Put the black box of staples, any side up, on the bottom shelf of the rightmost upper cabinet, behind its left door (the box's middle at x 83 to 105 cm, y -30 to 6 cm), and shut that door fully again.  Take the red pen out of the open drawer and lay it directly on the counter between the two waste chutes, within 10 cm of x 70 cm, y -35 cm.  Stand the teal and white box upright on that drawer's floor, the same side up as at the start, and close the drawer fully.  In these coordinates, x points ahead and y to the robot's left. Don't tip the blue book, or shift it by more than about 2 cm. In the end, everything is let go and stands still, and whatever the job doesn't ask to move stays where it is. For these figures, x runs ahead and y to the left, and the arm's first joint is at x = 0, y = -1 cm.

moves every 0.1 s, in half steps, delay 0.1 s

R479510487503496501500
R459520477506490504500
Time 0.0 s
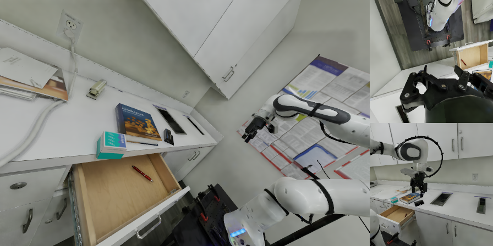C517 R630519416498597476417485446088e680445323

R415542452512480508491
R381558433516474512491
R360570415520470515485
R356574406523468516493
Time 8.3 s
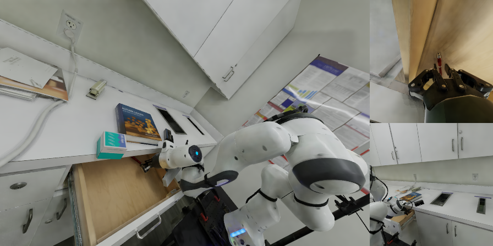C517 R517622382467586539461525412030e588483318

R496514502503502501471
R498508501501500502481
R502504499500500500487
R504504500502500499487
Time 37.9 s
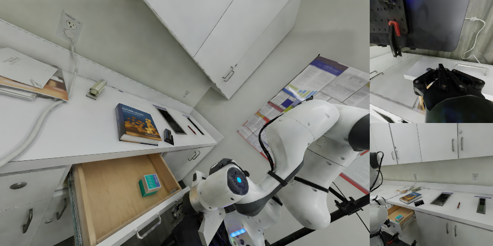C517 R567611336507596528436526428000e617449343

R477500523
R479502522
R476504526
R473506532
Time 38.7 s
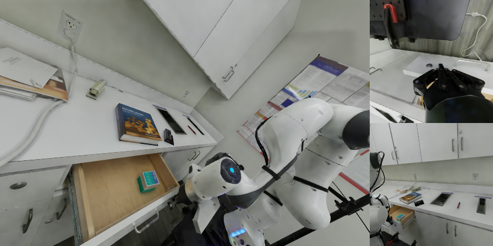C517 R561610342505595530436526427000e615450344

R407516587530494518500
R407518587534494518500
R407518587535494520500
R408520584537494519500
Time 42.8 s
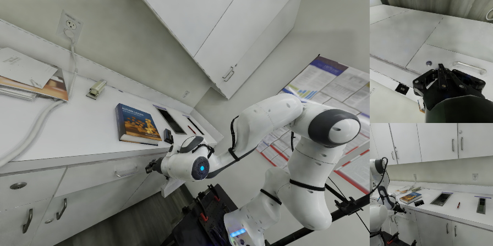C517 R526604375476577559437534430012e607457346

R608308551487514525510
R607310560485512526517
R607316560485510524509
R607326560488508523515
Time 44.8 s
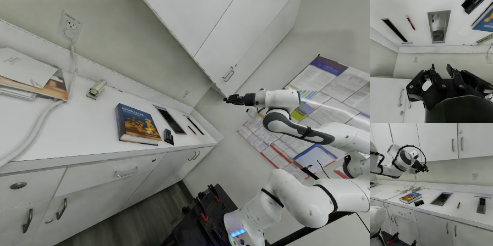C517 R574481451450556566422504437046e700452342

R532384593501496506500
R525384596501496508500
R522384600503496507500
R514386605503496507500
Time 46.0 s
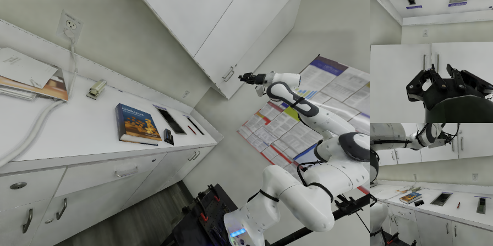C517 R582432501442538572422501437046e688450368

R462494513
R470502500
R473508494496496502500
R473512492495494502500
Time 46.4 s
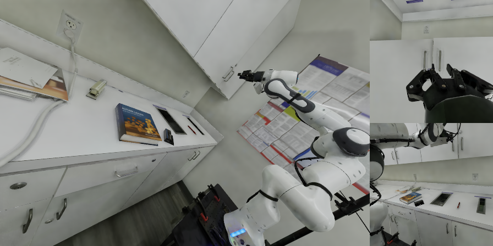C517 R581430504443537573422502438046e684450371

R470514491495494502500
R472512491496496502500
R482508493
R491504495
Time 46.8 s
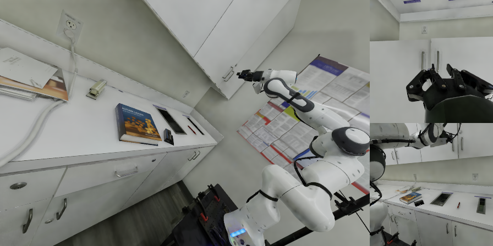C517 R578431503441537572423500436046e683450372

hold
hold
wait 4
R490510513
R478520529
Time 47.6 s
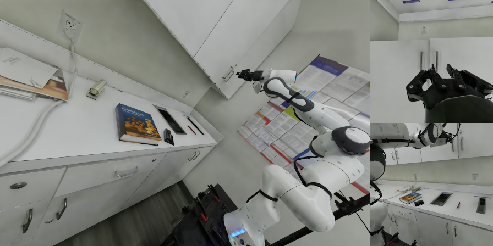C517 R577431503441537571423500436046e682450372

R461530546498500501495
R449530558500500500495
R452520554
R457508547
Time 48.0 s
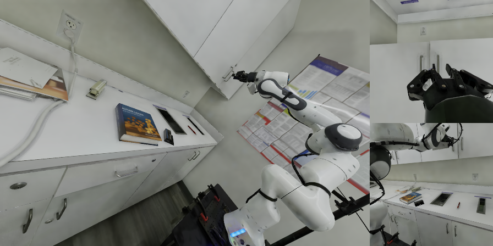C517 R571439510441538571423498436040e677450377

R467500539
R472498536
R475498533
R476498530
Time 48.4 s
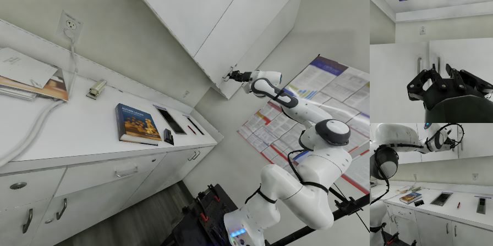C517 R567441516441538571423499437040e672451381

R484496523
R489492514
R495490509502498499460
R496490506502498499460
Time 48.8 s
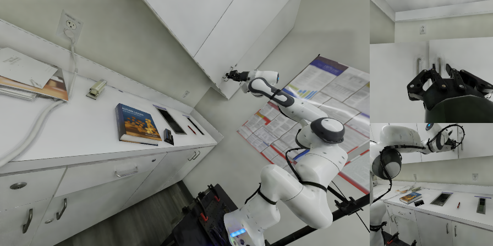C517 R565441518441538572422499437038e669452384

R496492506501498497463
R495496504501498497473
R496500502499498498483
R498502501499498498492
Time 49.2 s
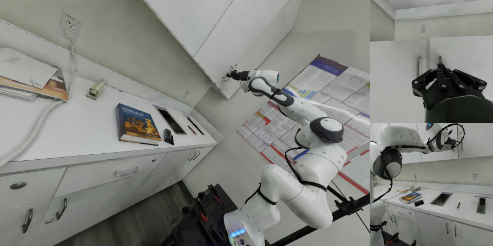C517 R565440518441537572423500437009e669452384

R498502501499498498492
R498502501499498498492
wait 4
R507502490499500498492
R514502483499502498492
R523502472499504498492
R531502462499506498492
R541502449499510498492
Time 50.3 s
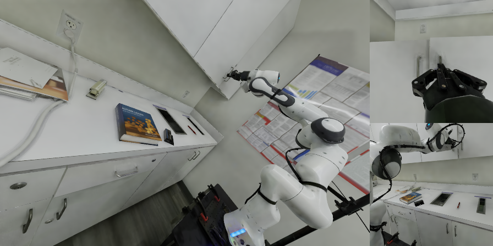C517 R567440517441537572423500437009e671451381

R546502440500514500492
R557502420500520500492
R563502404501522502492
R568502382503526501492
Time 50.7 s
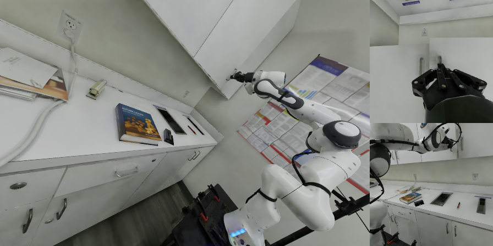C517 R574440507445539574419499441009e676447370

R569502369505528502492
R565502355505528502492
R560502344505526502492
R552502331503524503492
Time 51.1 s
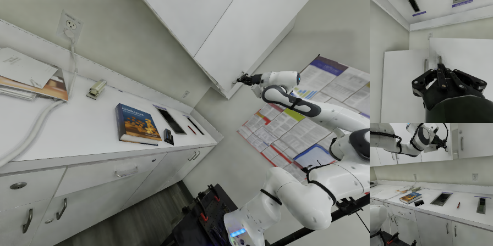C517 R583440489458539582411501454009e683445351

R547502320502524504492
R536502314502524504492
R525502310502524504492
R512504311503524503492
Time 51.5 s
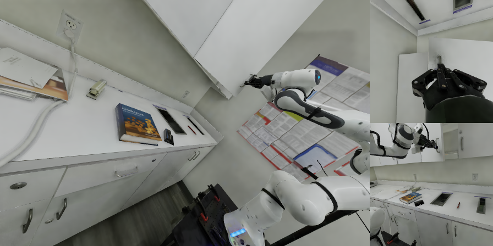C517 R590440466469540586406500466009e691448333

R503504313505524502492
R489504317507524501492
R479504323507524501492
R467504331505526502492
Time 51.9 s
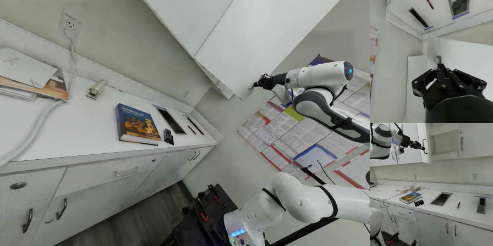C517 R590440439480540590402500478009e696453319

R457504340505526502492
R448504348505528502492
R441504358504528500492
R433506368503530501492
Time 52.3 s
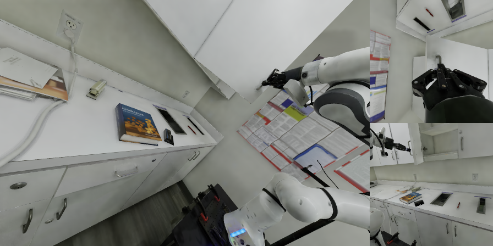C517 R585439416488538592401500487009e696456311

R428506377500532500492
R429506394499534498492
R430506406497536499492
R438506429497534499492
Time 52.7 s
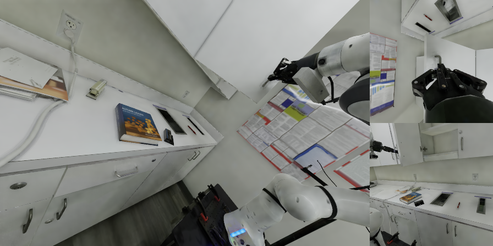C517 R572439391498536593400500498009e685453307

R445506445496530500492
R460506465496526500492
R471506480496522500492
R488506497497518499492
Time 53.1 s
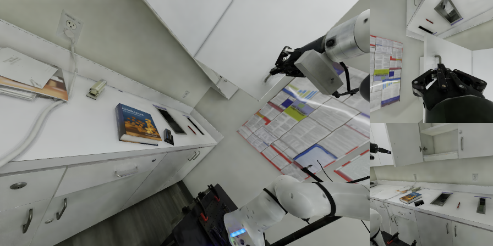C517 R564439382506537593400500506009e675449307

R496506506498514501492
R502506514498512501492
R505506515500512500492
R505506517500512500492
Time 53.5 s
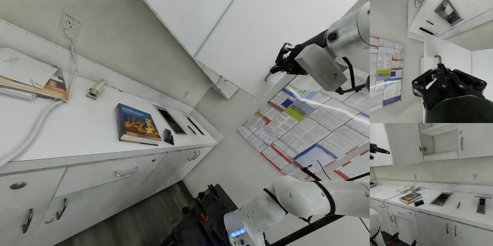C517 R563439381507538592400500507009e672448307

R505506517500512500492
R505506517500510500492
R505506517500508500492
R505506515
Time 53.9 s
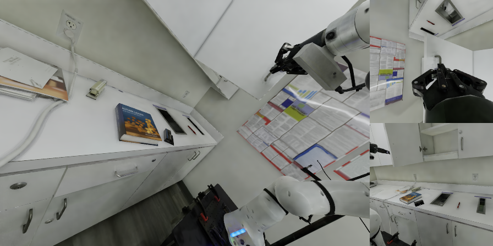C517 R563439381510537592401500511009e670448307

R500506511
R497506508
R493506505
R493506503
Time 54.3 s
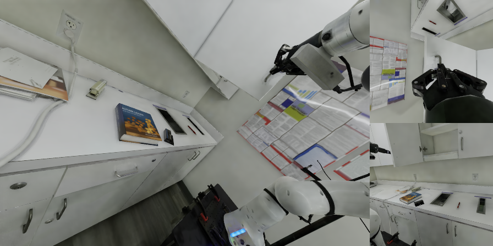C517 R564439382512537592401500513009e670448306

R493506503
R493506503
R493506503
R493506503
R493506503
R493506503
R493506503
R493506503500498500526
R493506503500498500526
R493506503500498500525
R502502499500500500515
